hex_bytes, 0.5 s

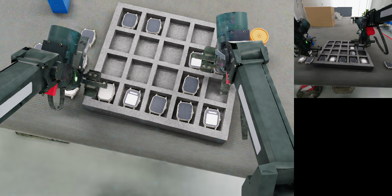R 194 761 374, 10 92 39, -97 0 25, 41. L -167 753 323, 9 95 29, -97 1 24, 50. Camera 803, 0 94 35, 100 0 0

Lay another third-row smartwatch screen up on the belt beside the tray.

8067FB8078008008008A28008008008008008006AC
